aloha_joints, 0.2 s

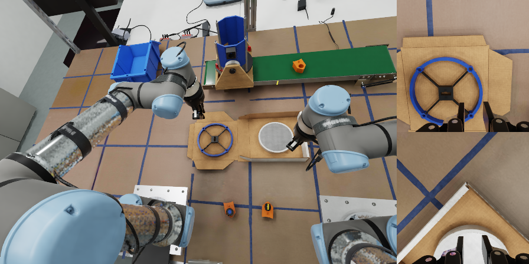R joints 102 -105 140 -129 -89 146, 295 -172 99, 5 5 -100, -73 69 0, 24. L joints -97 -87 -123 -61 88 262, 399 184 150, -1 -3 -100, 100 3 -2, 25. Camera -2 2 859, 40 24 -89, 9 -97 -22
[-1.692, -1.512, -2.141, -1.060, 1.542, 4.575, 0.28, 1.780, -1.833, 2.442, -2.248, -1.558, 2.555, 0.27]

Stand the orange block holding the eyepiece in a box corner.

[-1.652, -1.479, -2.167, -1.073, 1.542, 4.548, 0.28, 1.780, -1.833, 2.442, -2.248, -1.558, 2.555, 0.27]
